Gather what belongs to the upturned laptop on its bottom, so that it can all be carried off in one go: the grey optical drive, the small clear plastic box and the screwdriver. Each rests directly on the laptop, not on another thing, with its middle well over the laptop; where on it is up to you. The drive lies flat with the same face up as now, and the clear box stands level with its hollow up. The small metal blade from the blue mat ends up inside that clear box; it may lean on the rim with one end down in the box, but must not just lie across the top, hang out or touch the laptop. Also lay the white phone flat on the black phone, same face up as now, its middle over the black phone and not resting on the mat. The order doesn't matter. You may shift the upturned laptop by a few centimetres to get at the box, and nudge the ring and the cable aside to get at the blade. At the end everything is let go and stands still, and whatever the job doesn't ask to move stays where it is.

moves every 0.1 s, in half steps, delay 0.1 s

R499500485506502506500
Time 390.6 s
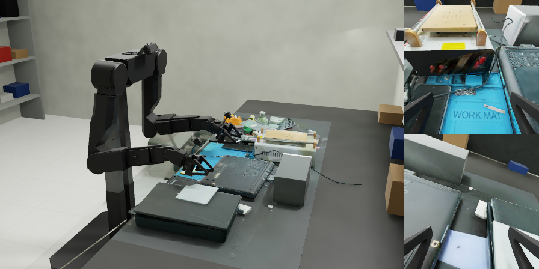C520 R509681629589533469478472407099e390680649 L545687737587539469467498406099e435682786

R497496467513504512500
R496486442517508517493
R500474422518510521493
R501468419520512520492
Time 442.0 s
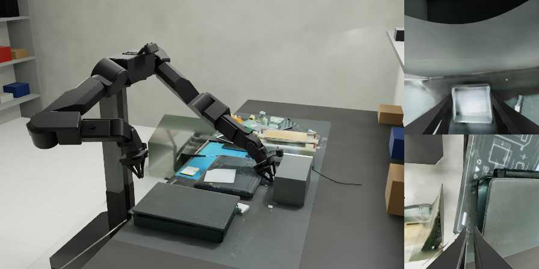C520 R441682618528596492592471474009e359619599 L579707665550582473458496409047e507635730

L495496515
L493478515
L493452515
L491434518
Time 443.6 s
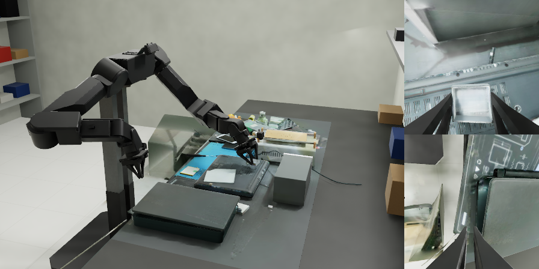C520 R441682618528596492592471474009e359619599 L557690674545583468448495415047e506651759

L482518528504504499490
L482518526
L479518524
L482516521
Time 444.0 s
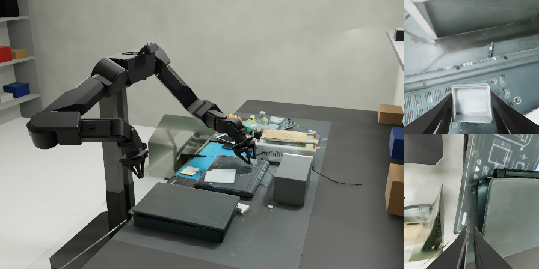C520 R441682618528596492592471474009e359619599 L555690676545583467447496416047e505652762

L488516519
L494518519
L497518520
L496518518
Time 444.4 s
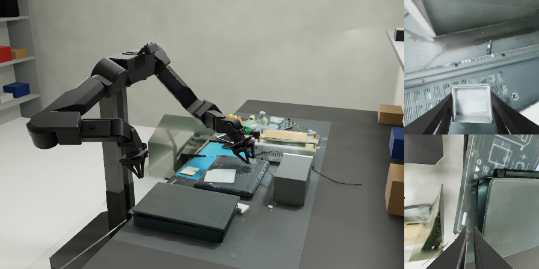C520 R441682618528596492592471474009e359619599 L554690676545583467446495416047e505653763

L496520518
L497520520
L495520521
L495520521
L496518518
L496518518
L496518518
L496518518
L496518518
L495516517
L496508508
hold
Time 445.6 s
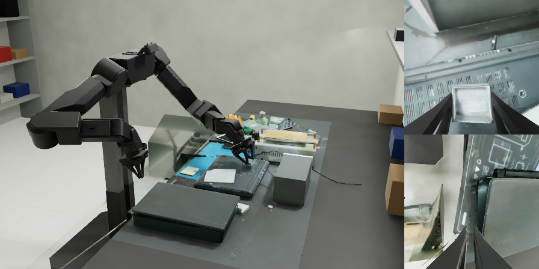C520 R441682618528596492592471474009e359619599 L553693678545583468446497416047e504654764

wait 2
L498514501
L498528501
L497536503
L497538503
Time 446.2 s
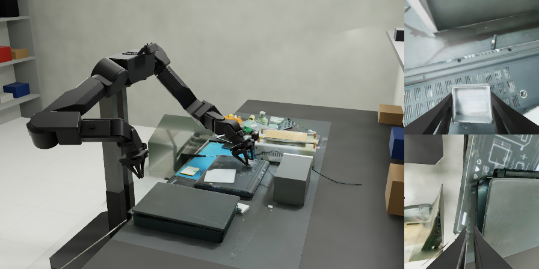C520 R441682618528596492592471474009e359619599 L553695678546583468446497416047e504654764

L497528499
L497524497
L497516497499500504517
L494512496499500504517
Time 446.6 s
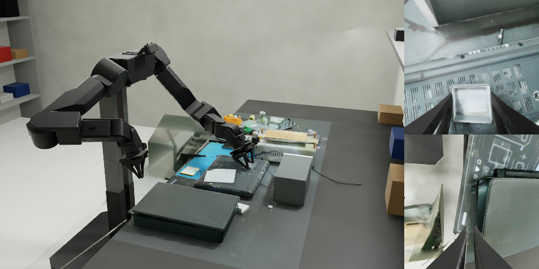C520 R441682618528596492592471474009e359619599 L554698679547583468446498416047e503655764

L495512498501500504516
L497508497
L496508495
L496508495
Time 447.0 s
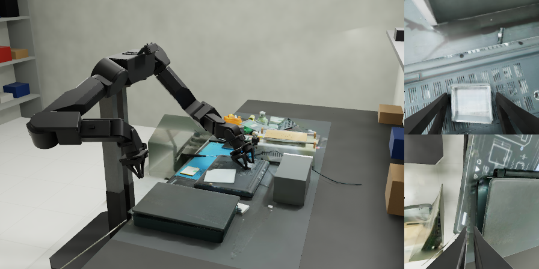C520 R441682618528596492592471474009e359619599 L554699679546583468446498416062e503655765

L496508495
L492482501
L487458507
L485444524497504499500
L489442546494506494500
L496452561495502493500
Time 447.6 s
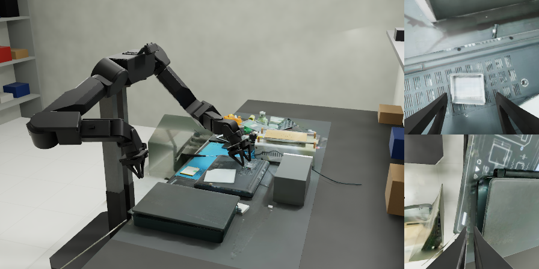C520 R441682618528596492592471474009e359619599 L550691683544584468445497417062e503655770

L487478566497504497506
L484490563495506498506
L487496577495504498500
L495494551e480510552
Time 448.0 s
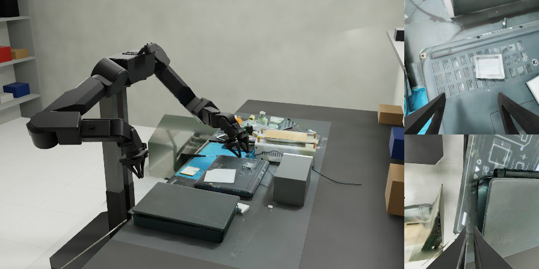C520 R441682618528596492592471474009e359619599 L548690697545583466442498418068e502655783

L493490545497502497500e479508548
L490488550494504496500
L488494574497504497500
L498498560
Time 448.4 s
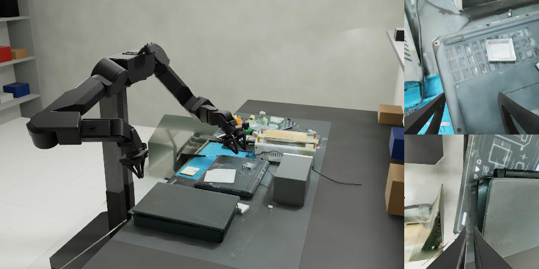C520 R441682618528596492592471474009e359619599 L545690708545582464440497420068e497656794

L496492548497502497506
L490486548492506496506
L488496579497504497500
L499498562
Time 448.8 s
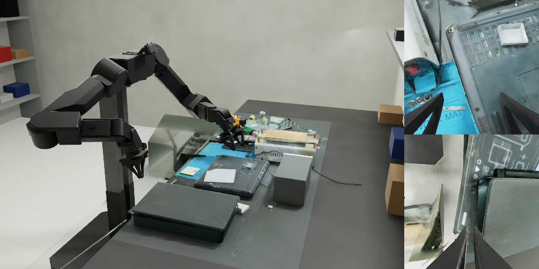C520 R441682618528596492592471474009e359619599 L544691719545581462438497421073e493654806

L496492548497502497500
L490488548494504496500
L488496581499502496500
L495498557
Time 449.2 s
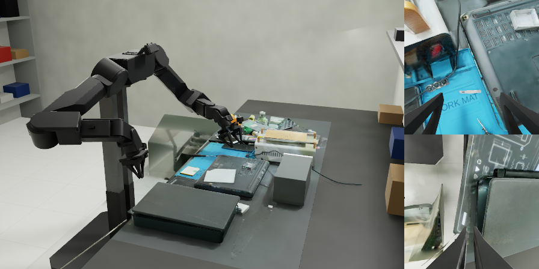C520 R441682618528596492592471474009e359619599 L541691730545579460436497423073e488650817

L498492549499502496507
L493490551494504496507
L489498582499502498500e454466567
L498498560e469478543
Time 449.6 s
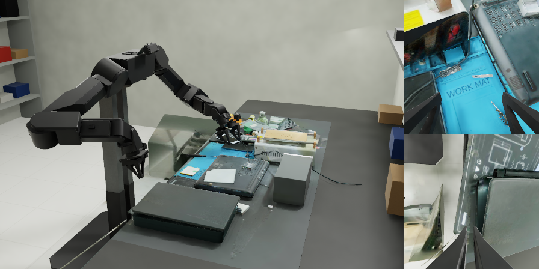C520 R441682618528596492592471474009e359619599 L540691741545579458434498425079e483645827

L497494546497500497500
L493490551494504496500
L490500584501504496500
L493500587501502496507
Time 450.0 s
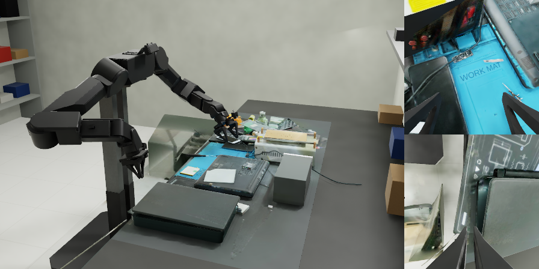C520 R441682618528596492592471474009e359619599 L537691751546576455432497427079e477637837

L493500581499502496507
L493502581
L499502558
L501502557503500497500
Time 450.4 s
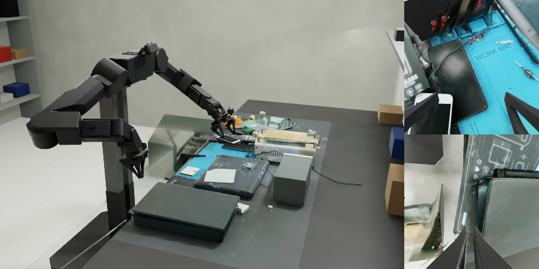C520 R441682618528596492592471474009e359619599 L535692765546576454431498428085e472625846

L498498560496504495500
L494508591
L506504566506498498500
L505500549503500497506
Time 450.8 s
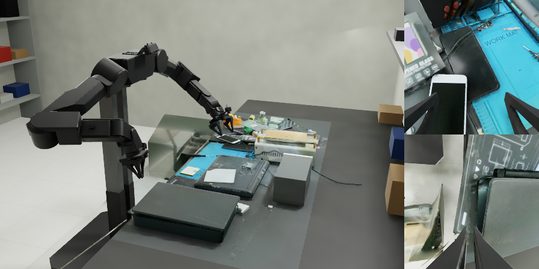C520 R441682618528596492592471474009e359619599 L533693776546575452429499430085e470616850

L501496544496502495506
L496504561
L505502556
L505498537501500497500
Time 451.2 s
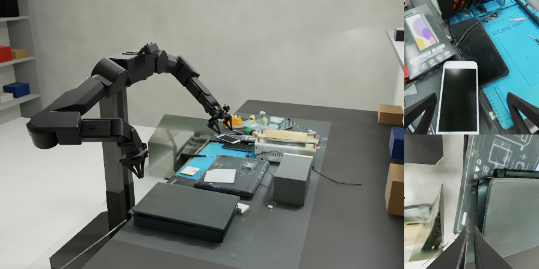C520 R441682618528596492592471474009e359619599 L531693783547573450428498431091e469610852

L504498524
L506498523
L507494521e493492505
L506496523
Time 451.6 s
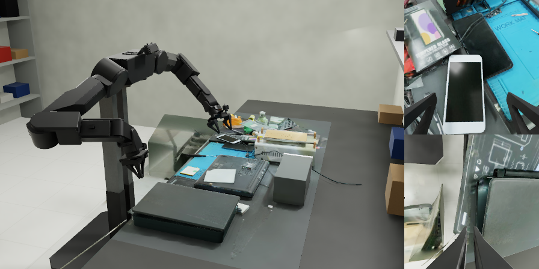C520 R441682618528596492592471474009e359619599 L531694786546573449427499432091e469607852

L506498523
L505496521499500496500
L506494523
L507496521
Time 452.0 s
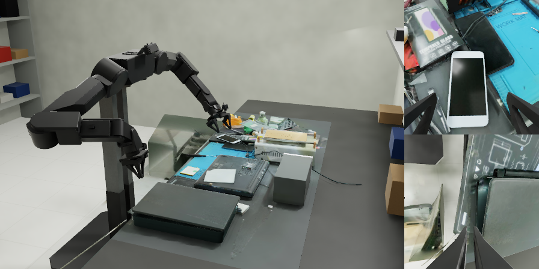C520 R441682618528596492592471474009e359619599 L530694790547572448427499432091e468605853

L508496512
L508494506
L508494506
L508494504
L508494506
L508494506
L508494506
L508494504
L508494504
L508494504
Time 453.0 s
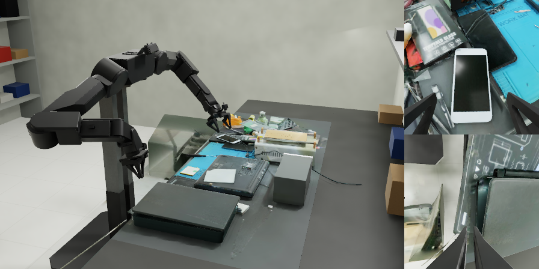C520 R441682618528596492592471474009e359619599 L530694791547572449427499432091e469604853

L506496504
L506496504
L506496504
L506496504
L505496502
L505496502
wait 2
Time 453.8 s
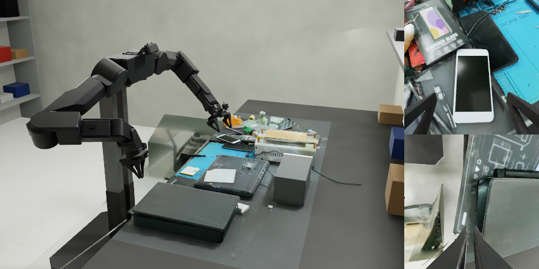C520 R441682618528596492592471474009e359619599 L531694791547572449427499431091e468606853

L512508485
L521516469
L528530458
L521546457495500498500
L509550478
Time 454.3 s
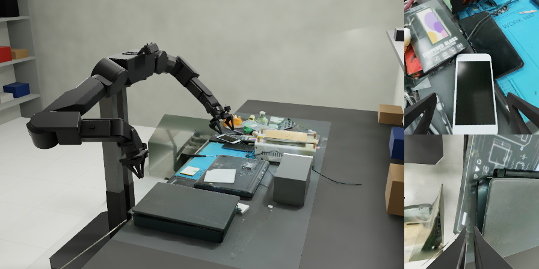C520 R441682618528596492592471474009e359619599 L534699787547573450427501432091e468613852

L509538484
L507526489
L507524485
L504516482496500499460
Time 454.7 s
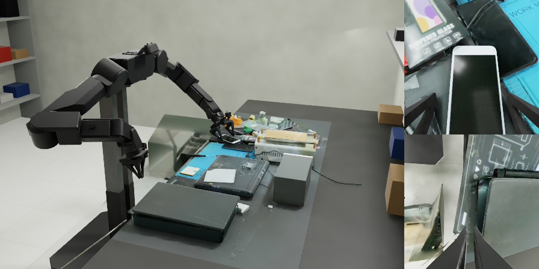C520 R441682618528596492592471474009e359619599 L535705787547573451427501431091e467620850

L503508484496500499460
L500508487498500501460
L500508489498500501460
L500508489498500501460
